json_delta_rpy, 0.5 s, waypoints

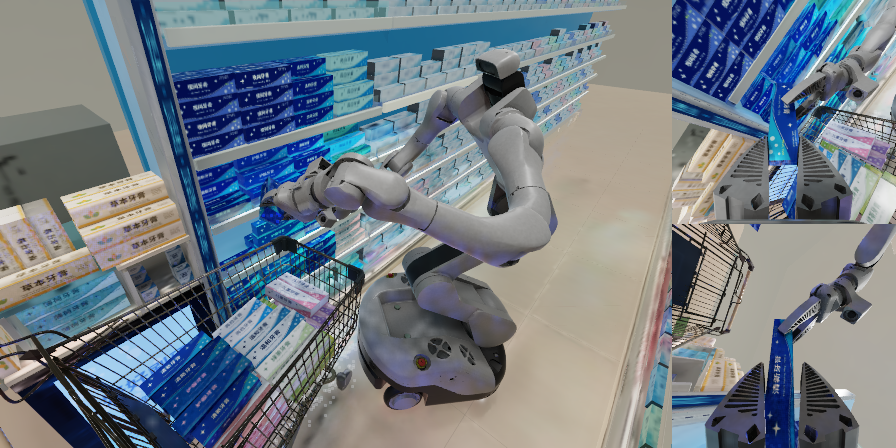R 634 121 1059, 61 63 49, -60 -4 80, 66. L 639 200 1077, 49 -67 -56, -75 1 -66, 54. Base. Camera 559 938 1527, -9 -82 -56, -99 11 0

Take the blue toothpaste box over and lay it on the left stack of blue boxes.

{"right": {"position": {"x": 0.0, "y": 2.2, "z": -1.4}, "rotation": {"roll": 0.0, "pitch": 0.2, "yaw": 0.1}, "grip": 0.53}, "left": {"position": {"x": 0.0, "y": 0.0, "z": 0.1}, "grip": 0.30}, "base": {"forward": -0.1, "left": -0.1, "turn_left": 0.0}}
